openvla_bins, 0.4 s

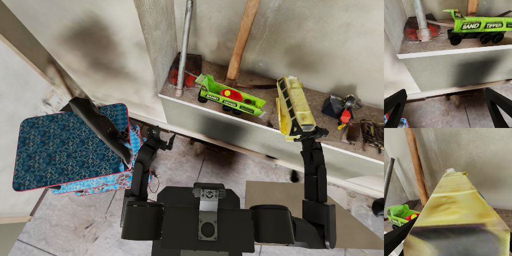R 519 -30 953, -10 -93 36, 97 -1 25, 82. L -135 18 1042, 42 -60 68, 89 41 -19, 99. Camera 1170, 1 -37 -93

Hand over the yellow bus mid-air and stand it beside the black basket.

86 140 111 126 125 94 105 132 137 112 124 139 159 253
